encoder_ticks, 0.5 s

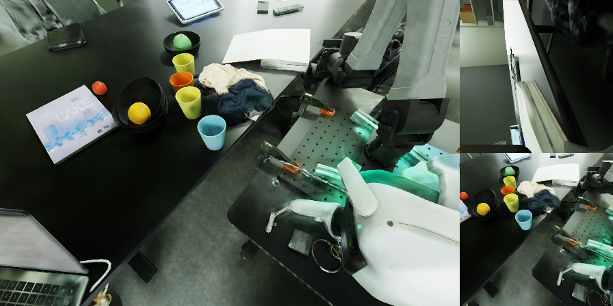R joints -51 133 35 82 6 92, 312 -344 57, 52 -81 -28, -15 23 -96, 71. Camera 121 392 464, 36 -40 -85, -78 -63 -4
1467,3561,2447,2978,2116,3091,71

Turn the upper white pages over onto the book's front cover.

1469,3578,2450,2989,2117,3090,71
